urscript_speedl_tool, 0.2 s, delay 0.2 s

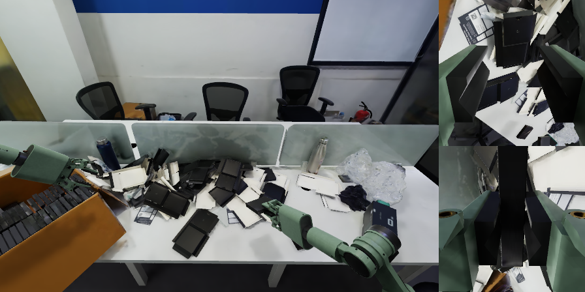R 179 596 439, -33 53 78, 20 85 -49, 14. L -468 494 494, 41 80 44, 36 -58 73, 35. Base. Camera 821, 0 58 82, 100 0 0

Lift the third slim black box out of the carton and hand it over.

speedl(in_tool([0.122, 0.103, -0.066, -0.07, 0.14, 0.00]), a=5) # right
rq_move(219) # right
speedl(in_tool([0.208, -0.151, -0.080, 0.49, 0.25, 0.10]), a=5) # left
rq_move(133) # left
set_base([0.000, 0.000, 0.00])
